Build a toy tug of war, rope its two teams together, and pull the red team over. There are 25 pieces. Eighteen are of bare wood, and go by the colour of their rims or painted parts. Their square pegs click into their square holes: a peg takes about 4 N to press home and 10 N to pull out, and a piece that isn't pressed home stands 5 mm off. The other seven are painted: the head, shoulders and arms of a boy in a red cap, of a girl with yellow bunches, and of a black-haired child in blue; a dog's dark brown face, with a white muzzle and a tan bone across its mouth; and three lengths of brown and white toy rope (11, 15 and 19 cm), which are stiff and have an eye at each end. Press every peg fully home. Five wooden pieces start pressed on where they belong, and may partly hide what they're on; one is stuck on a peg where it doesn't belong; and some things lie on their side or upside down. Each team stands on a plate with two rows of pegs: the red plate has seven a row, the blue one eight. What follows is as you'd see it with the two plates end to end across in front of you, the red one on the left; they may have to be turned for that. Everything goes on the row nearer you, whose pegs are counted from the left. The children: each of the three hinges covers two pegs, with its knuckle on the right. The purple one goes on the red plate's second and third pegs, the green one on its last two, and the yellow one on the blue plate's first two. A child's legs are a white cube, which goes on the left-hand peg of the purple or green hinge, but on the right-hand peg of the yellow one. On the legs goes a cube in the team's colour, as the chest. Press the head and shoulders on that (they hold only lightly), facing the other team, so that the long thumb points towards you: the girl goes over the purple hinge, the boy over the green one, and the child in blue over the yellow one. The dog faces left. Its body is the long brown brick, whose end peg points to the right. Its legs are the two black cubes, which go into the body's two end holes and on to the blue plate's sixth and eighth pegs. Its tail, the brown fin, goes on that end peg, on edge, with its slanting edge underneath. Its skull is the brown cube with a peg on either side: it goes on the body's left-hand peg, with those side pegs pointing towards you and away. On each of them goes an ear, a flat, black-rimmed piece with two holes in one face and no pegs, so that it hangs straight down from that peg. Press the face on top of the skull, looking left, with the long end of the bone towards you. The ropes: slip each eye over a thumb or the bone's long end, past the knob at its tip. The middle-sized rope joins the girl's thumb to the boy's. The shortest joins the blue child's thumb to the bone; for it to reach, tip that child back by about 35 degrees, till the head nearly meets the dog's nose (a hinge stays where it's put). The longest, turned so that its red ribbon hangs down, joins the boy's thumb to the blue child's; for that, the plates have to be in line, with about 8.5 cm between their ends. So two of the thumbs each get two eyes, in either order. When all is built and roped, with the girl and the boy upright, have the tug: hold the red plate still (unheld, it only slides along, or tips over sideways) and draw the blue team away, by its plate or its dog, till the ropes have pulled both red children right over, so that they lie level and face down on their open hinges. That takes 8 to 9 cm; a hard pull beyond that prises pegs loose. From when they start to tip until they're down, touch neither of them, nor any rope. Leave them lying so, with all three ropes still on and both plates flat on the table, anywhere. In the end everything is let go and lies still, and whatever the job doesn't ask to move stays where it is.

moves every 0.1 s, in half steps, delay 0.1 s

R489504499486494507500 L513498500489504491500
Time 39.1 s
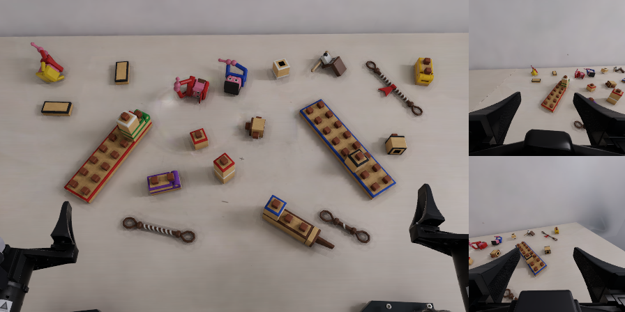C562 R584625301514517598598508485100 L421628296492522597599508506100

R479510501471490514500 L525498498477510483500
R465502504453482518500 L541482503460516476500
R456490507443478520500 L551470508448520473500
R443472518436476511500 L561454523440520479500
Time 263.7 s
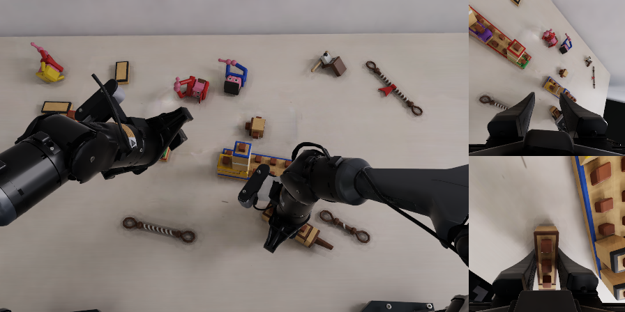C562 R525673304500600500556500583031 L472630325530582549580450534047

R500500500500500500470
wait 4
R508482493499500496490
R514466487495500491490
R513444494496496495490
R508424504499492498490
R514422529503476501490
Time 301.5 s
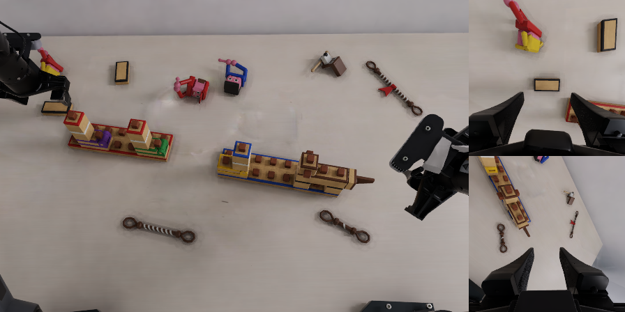C562 R572627317496582557556454569047 L394661370500598518600500497089

L498542513
L502546512502500499500
L505544507
L507538502497502499500
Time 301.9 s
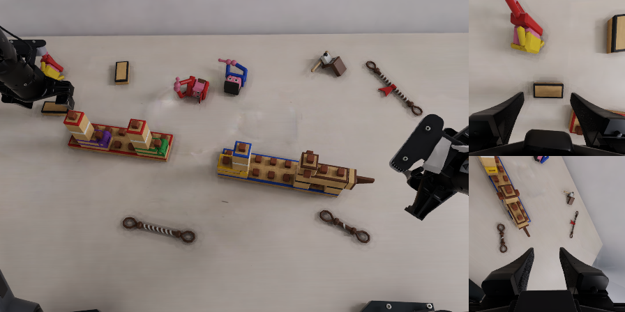C562 R572627317496582557556454569047 L393669371500598518600501497089

L507522502
L507510502
L505502502
L505498502
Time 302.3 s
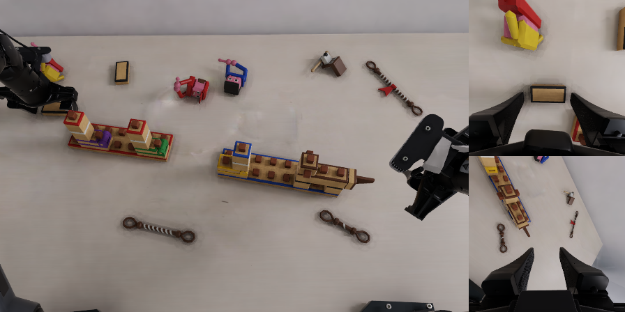C562 R572627317496582557556454569047 L394672371500599517600500497089

L505498502
L505498502
L505498502
L505498502
L505498502
L505498502
L505498502
L503498503
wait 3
L501498502500500500460
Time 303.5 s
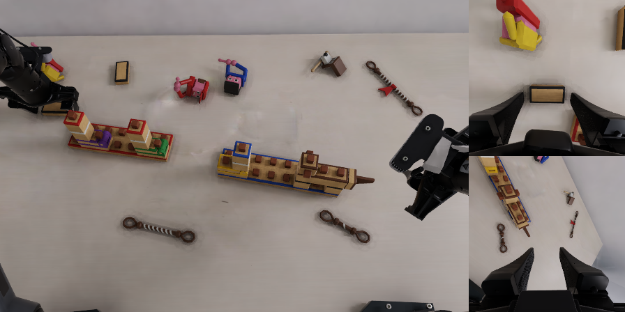C562 R572627317496582557556454569047 L394672371500599517600500497089

L501500502500500500460
L501498502500500500460
L501498502500500500460
L501498502500500500460
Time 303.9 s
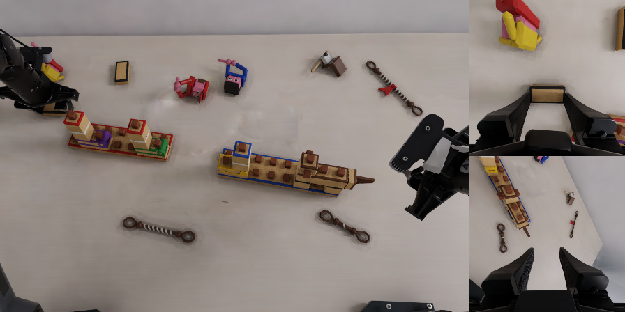C562 R572627317496582557556454569047 L394672371500599517600500497063

L501498502500500500460
hold
hold
hold
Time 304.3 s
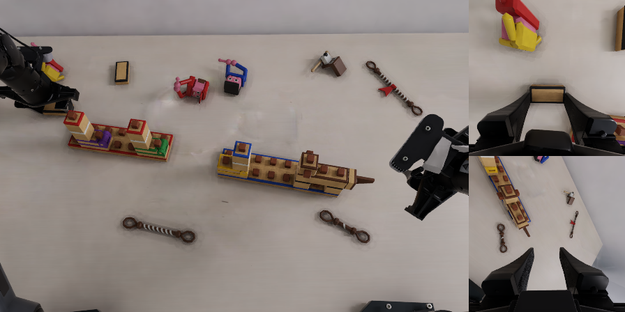C562 R572627317496582557556454569047 L394672372500598517600501496063

hold
L501484491496500499490
L503468484492500496490
L502436487
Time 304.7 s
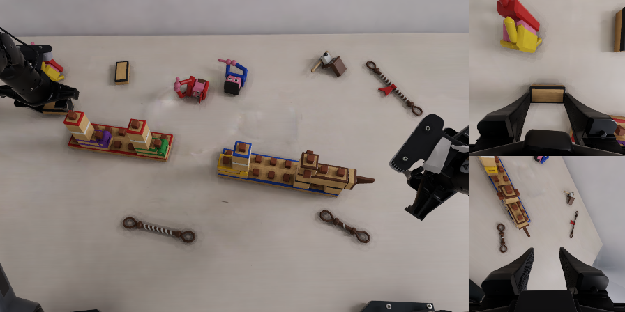C562 R572627317496582557556454569047 L394671371501599516600500496063

L502408493500500500490
L499372504519498506490
L498350511535496509490
L504352499539496510490
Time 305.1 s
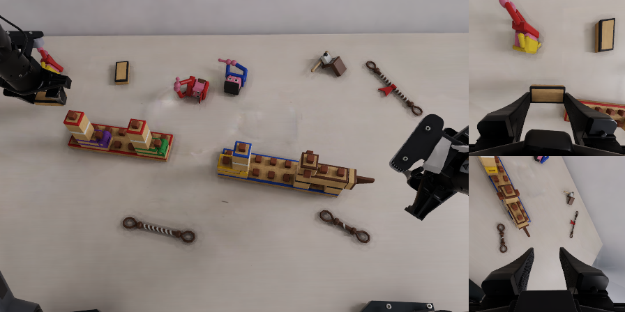C562 R572627317496582557556454569047 L395654371500598521600501496063

L511364483537496510490
L515394471530498509490
L518414466523500507490
L528440452511512507490
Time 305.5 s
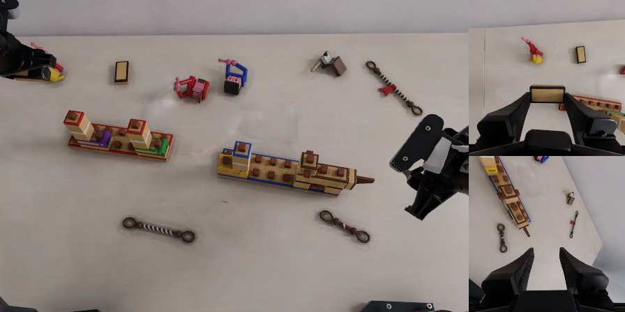C562 R572627317496582557556454569047 L398635367495593537600506497063

L539456436502522506490
L559472408490536508490
L574482383481548507490
L581494373478550503490
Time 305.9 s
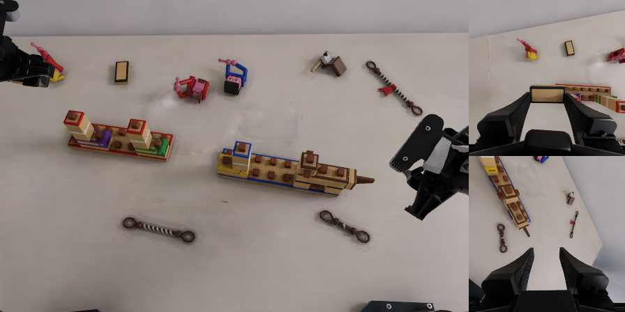C562 R572627317496582557556454569047 L406629354497594535598510481063

L580500371477550502490
L568510385480540498490
L558516399482534498490
L542528431488522496490
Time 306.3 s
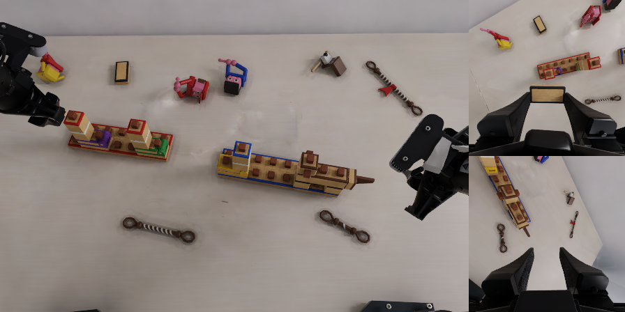C562 R572627317496582557556454569047 L417629336504597524590507456063

L530538453492514496490
L521564476499506496490
L518586492506502500490
L518614490506502500490
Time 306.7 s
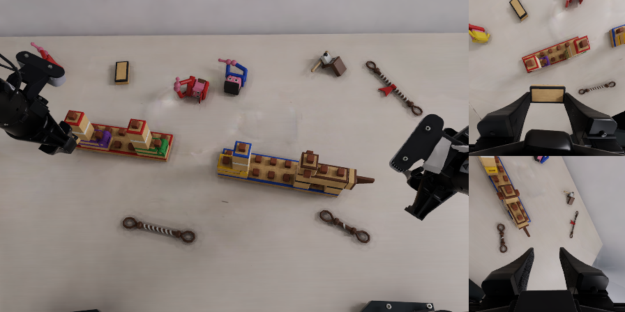C562 R572627317496582557556454569047 L421639329507598520587504451063

L517634481504502499490
L515634476497502499490
L511624477495502498490
L507598483
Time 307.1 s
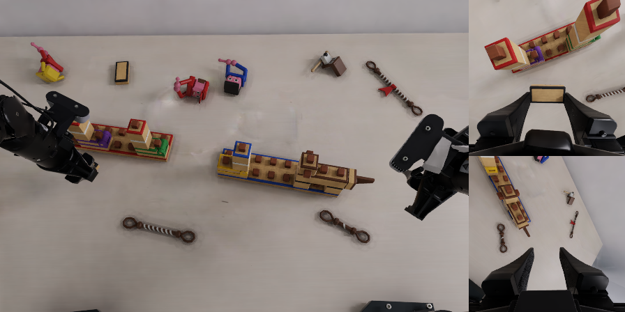C562 R572627317496582557556454569047 L423660326507598518586503449063

L506580485497498497490
L504556486495498498490
L504542486495496498490
L502526489
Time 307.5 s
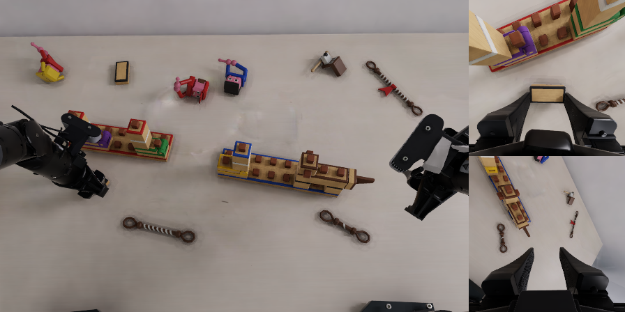C562 R572627317496582557556454569047 L424670324508598516586501450063

L501516491
L502510493
L502508493
L502508493
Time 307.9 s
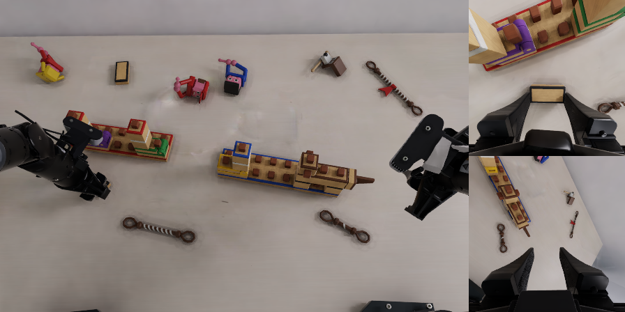C562 R572627317496582557556454569047 L424671324508598516587501450063

L502508493
L502508493
L502506493
L502506493
L500506494
L500506494
L500506494
L500504494
L500504494
L499504496
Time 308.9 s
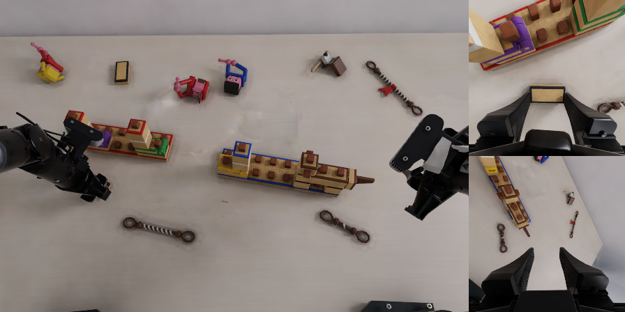C562 R572627317496582557556454569047 L424672323508598515587500450063

hold
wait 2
R508502497502500493510 L499502498500500500517
R513504494504502486510 L499502498500500500517
R495506487506490481506 L499502498500500500514
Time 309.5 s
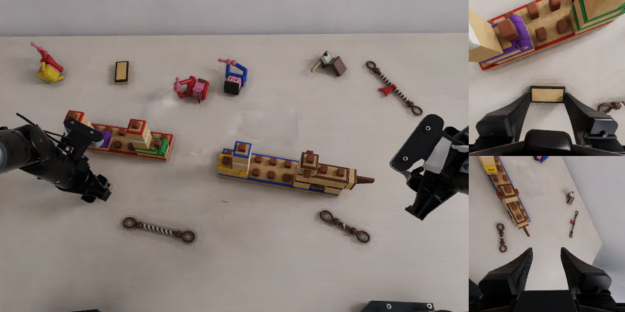C562 R573627317499582558555452569056 L424672323508598515587500450078

R478508480505478479500
R438510467504462486500 L500484487493498498500
R408512454502452493500 L503468478489498498500
R390516434501442497500 L504434473488496496500
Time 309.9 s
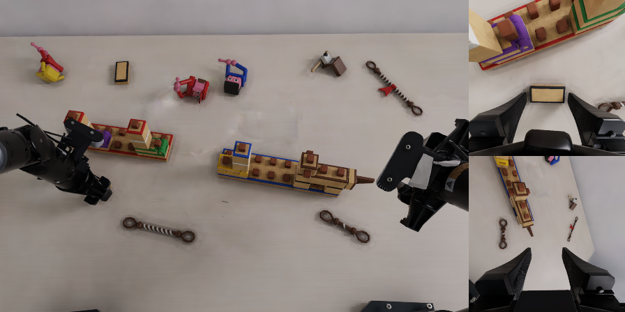C562 R564628312494580560536446576057 L425671322509599513587498450079

R388520420499436498500 L502404474489496498500
R402530418492442496500 L505376490496498501500
R416538421487450494500 L509360501501498504500
R428556434475466488500 L515368514506496504500
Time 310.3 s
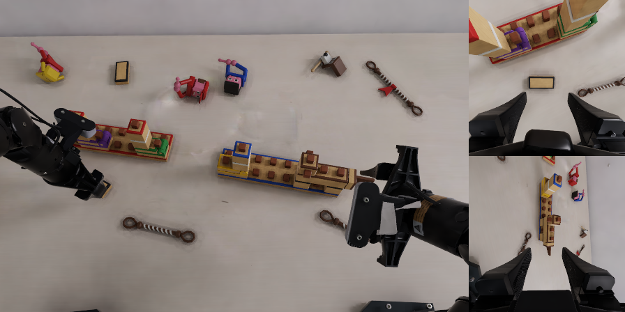C562 R545631300474581552507448585057 L426654320510599511587496451079

R436572444466478482500 L523382517508496504500
R435578459460494482500 L543410532509492501500
R431570471461504486500 L558430546510488499500
R421558485466514493500 L585450562509486495500
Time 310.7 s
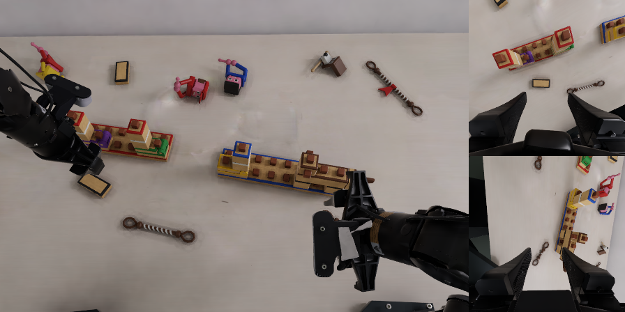C562 R535642293480592533495465594057 L433638325510598516588499453079

R416552495471518495500 L605466572507484491500
R400548505475522502500 L627478568505484490500
R391548508479522507500 L640484564504486488500
R374544514486522513500 L647486553504486486500
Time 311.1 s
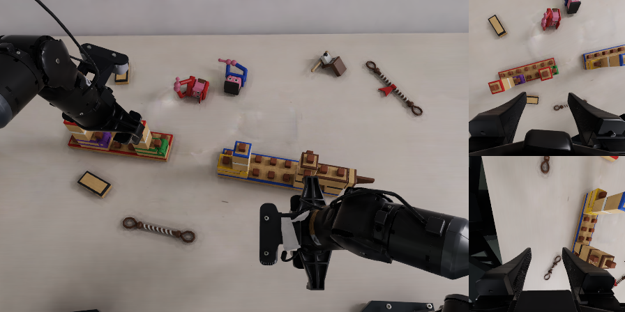C562 R520651293485597520505480598057 L453635337514597520591496459079

R363538520489520518500 L648488544505486484500
R363530520495518521500 L657490531502486482500
R369526518495518523500 L666490521504486480500
R377526511495516523500 L672492508502486480500
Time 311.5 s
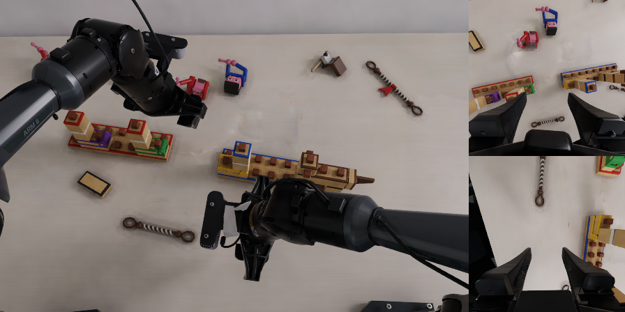C562 R498658296478596518516486598057 L479635342520596521593489464079

R382528509495516521500 L675494497501488478500
R378530508495514523500 L669496482499490479500
R372530510496514527500 L664498473497492480500
R372520515500512530500 L645496467498492482500
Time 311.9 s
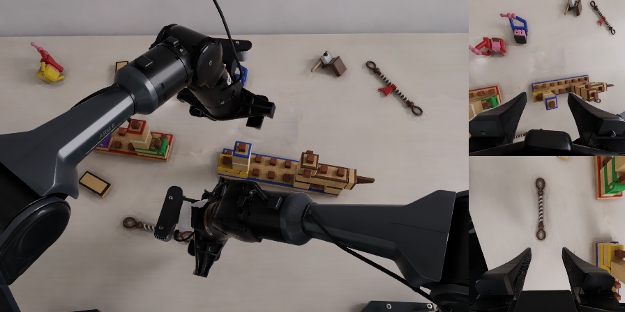C562 R479663298469593518526490596057 L507636340528594521592479468079

R373510518500510532500 L627496464498494482500
R384500508499506528500 L603496469499496485500
R395494496498502524500 L586496474502498487500
R411502501498502518500 L557506489501498491500
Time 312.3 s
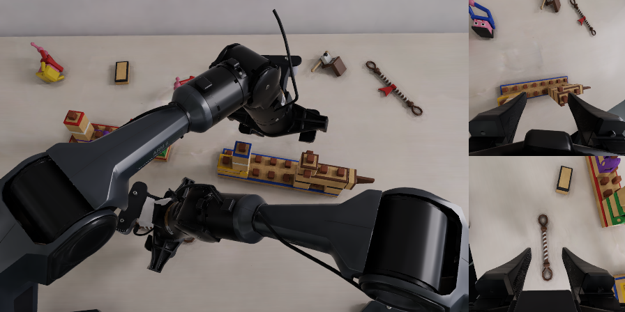C562 R459665300457588519531495595057 L525638333534592520591473469079

R423512516496502514500 L535514498
R422512531497508516500 L518508504
R416506539498510520500 L511498507
R424498556500516519500 L506490506
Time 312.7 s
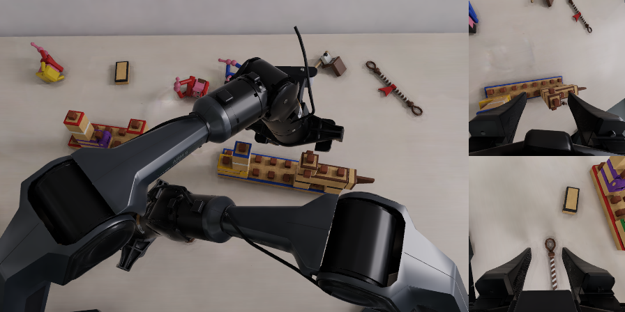C562 R446668302450585519533499594057 L529642332535592519591472469079

R434492567503522514500 L504488505
R451478578505526513500 L504488505
R467470583506526511500 L506488504
R479472573507520508500 L506488504
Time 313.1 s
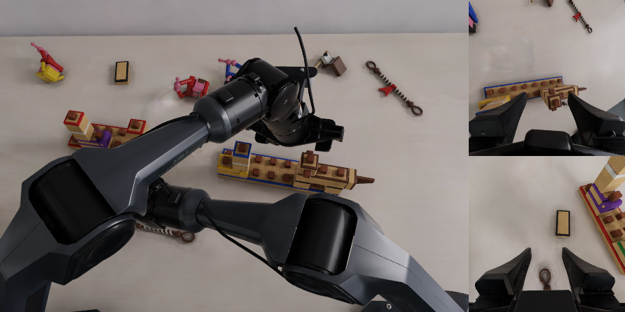C562 R435666313445580526544501590057 L529642332535592519591472469079

R486476562506516506500 L504488505
R494488538505508502500 L504488505
R501496521 L504488505
R504500511 L506488504
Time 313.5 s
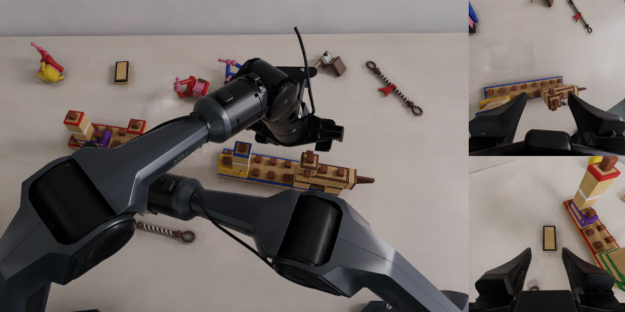C562 R432663319445577532550500587057 L529642332535592519591472469079

R505500509 L506488504
R505498509 L504488505
R503498509 L504488505
R503498509 L504488505
R505498509 L506488504
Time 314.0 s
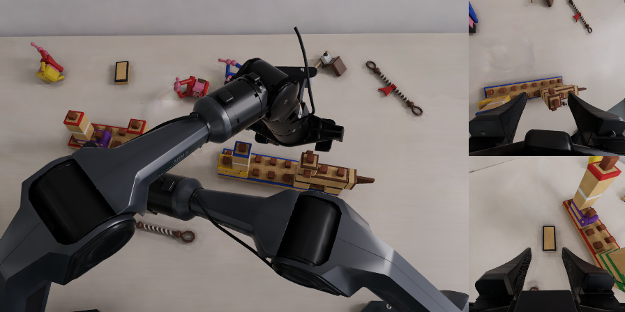C562 R432664319445577532550500587057 L529642332535592519591472469079

R505498509 L504488505
R505498509 L504490505
R505498509 L504490505
R505498509 L506490504
R505498509 L503490503
R505498507 L503490503
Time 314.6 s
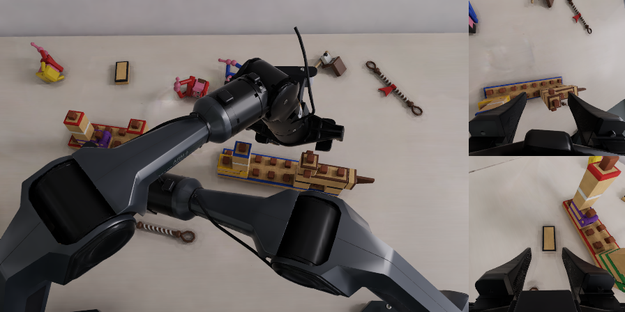C562 R432664320445577532550500587057 L530642332536591520591471469079

R504498505 L503490503
L503490503
L503490503
L503490503
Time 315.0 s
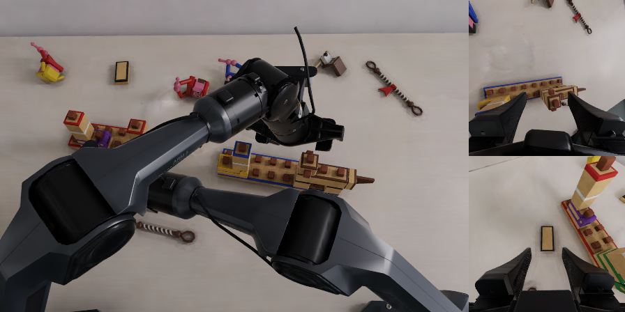C562 R433664320445577532550499587057 L530642332536591520591471469079

L503492503
L503492501
L501494502
L501494502
L501494502
L503494501
L503494501
L500496500
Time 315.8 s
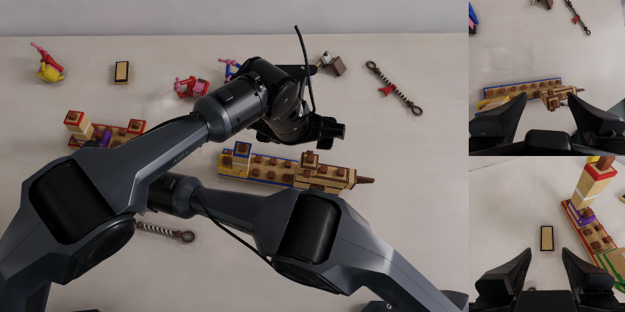C562 R433664320445577532550499587057 L530641333536591520591471470079

hold
hold
R491512505 L508510506502500499460
R483526512499498498500 L517522511503500497460
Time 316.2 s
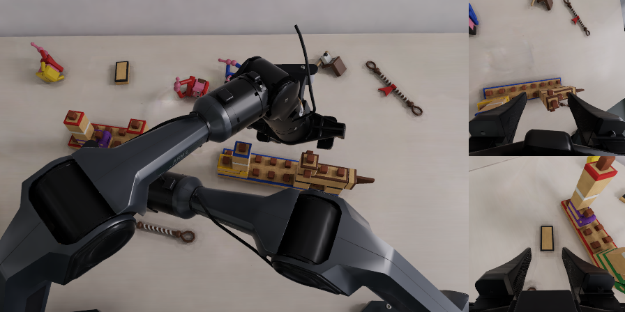C562 R433664320445577532550499587057 L530641333537591521591470470064

R476536517 L522536514502500499460
R474544515 L521546512500500500460
R476542510498500501500 L517544507499500503468
R477532508 L514536504499502503487
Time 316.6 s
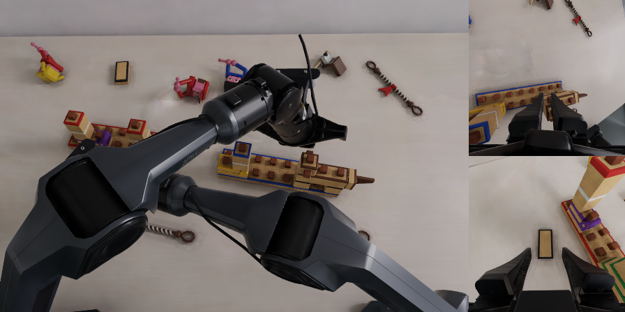C562 R429669323446577533550499587057 L533647335537591521591470470000

R484520503 L509520501
R490510501 L506508500
R493506498 L504502501
R495506498
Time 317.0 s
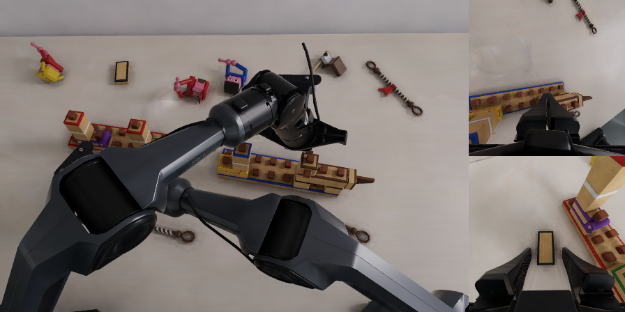C562 R427670324445577533550499586057 L534650335536591520591471470000

R496508499
R497510497
R497508497
R497510497
R497508497
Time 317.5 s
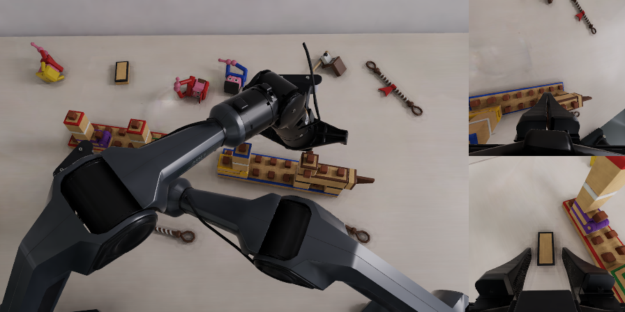C562 R427670324445577533550499586057 L534650335536591520591471470000

R497508497
R497508497
R497508497
R497510497
R495512498
R494510496
R494506496
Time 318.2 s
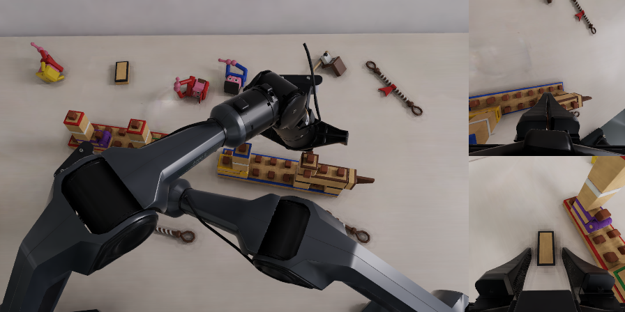C562 R427672324446577532550499586057 L534650335536591520591471470000

R494504496
R494500496
R494500496
R494500496
R494500496
R494500496
R494502496
R496502495
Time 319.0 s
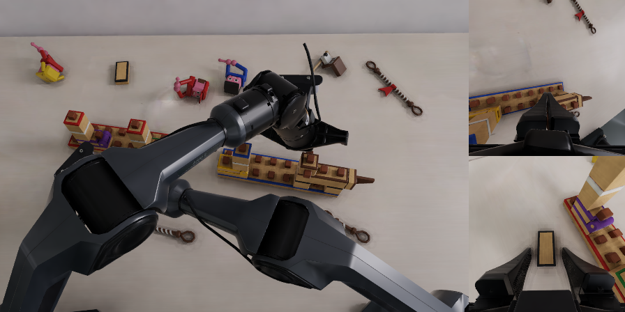C562 R427672324445577532550499586057 L534650335536591520591471470000

R496502495
R496502495
R496502495
R497500497
R496500495501498502460
R496500495501498502460
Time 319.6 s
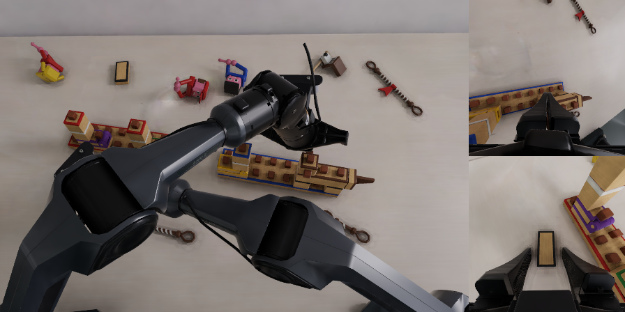C562 R427672324445577532550499586044 L534650335536591520591471470000

R496502495500498500460
R497500497500498500470
R497500497501498502470
R497500497501498502470
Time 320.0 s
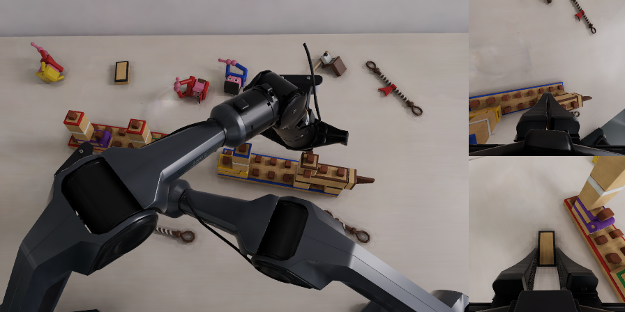C562 R427672324445577532550499587030 L534650335536591520591471470000

R497500497
R497500497
R497500497
R497500497
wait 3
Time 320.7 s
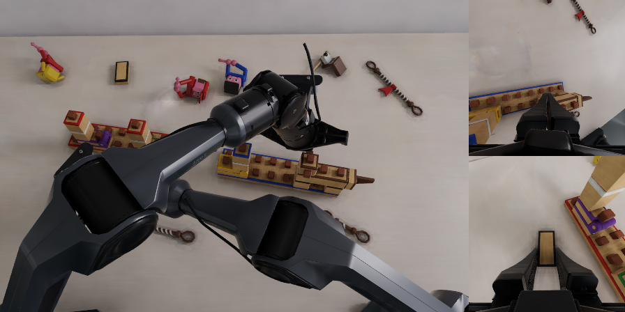C562 R427672324445577532549499587030 L534650335536591520591471470000

hold
R503488497501500502490
R504478494502500506490
R502472493508496510490
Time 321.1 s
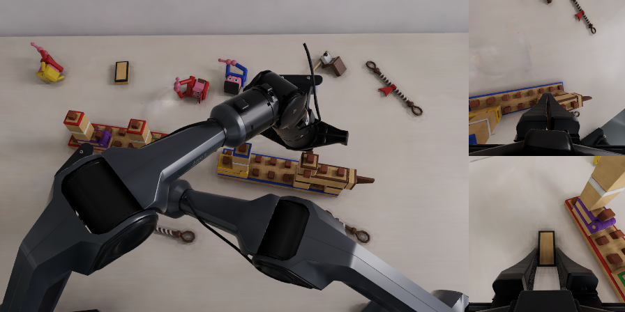C562 R427672323444577532549499587030 L534650335536591520591471470000

R498466494513492514490
R492466494519488517490
R490468495522486520490
R489468487522482522490
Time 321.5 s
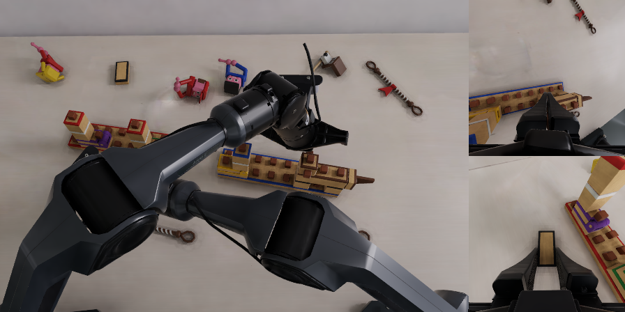C562 R428669323438571534545496589030 L534650335536591520591471470000

R488466479523478524490
R491466467524474526490
R494466460524470526490
R500470451523470524490
